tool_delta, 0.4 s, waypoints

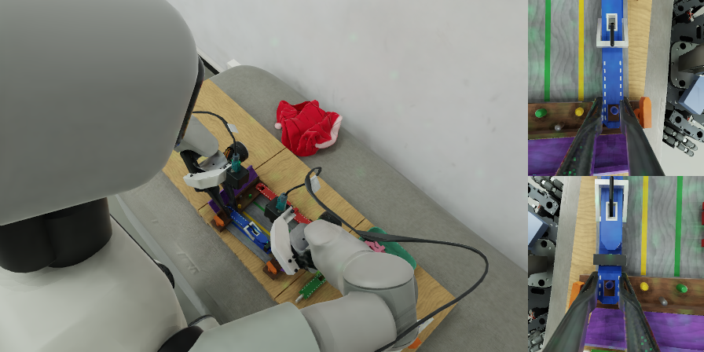R 22 674 276, -50 82 29, 67 15 72, 18. L -64 671 356, 36 79 -50, -67 -15 -73, 15. Camera 755, 0 84 55, 100 0 0

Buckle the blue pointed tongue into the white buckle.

R496497505501499501482 L496502505499500499485
